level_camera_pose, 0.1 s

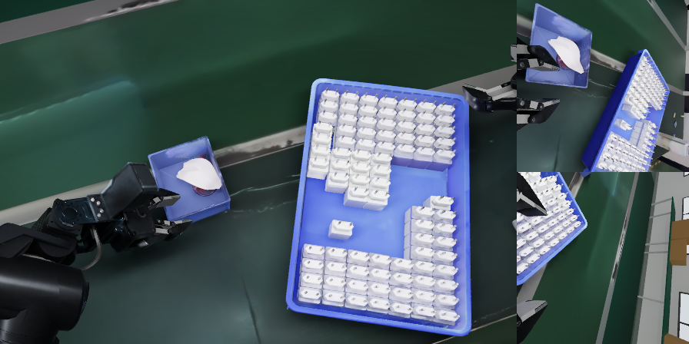R 357 614 406, -51 58 63, 77 -1 64, 107. L -138 727 200, 62 72 32, 45 1 -89, 41. Camera 848, 0 94 35, 100 0 0
R589654352449558563577499564107 L465682300562572532545501411041

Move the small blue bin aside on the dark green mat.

L469683303563573526538500407040
